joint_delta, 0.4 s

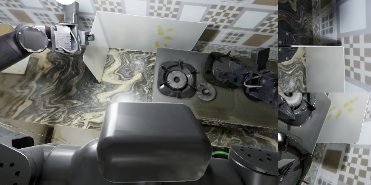R joints -31 -103 53 -123 -88 13 -1, 446 -362 298, 66 29 -69, 39 -92 -1, 86. L joints -99 73 -102 -114 121 32 45, 535 291 327, 61 -4 -79, -8 -100 -1, 3. Camera 86 10 959, 28 2 -96, 9 -100 0

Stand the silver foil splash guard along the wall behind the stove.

R500512487538498524513501 L508471501486518473533497
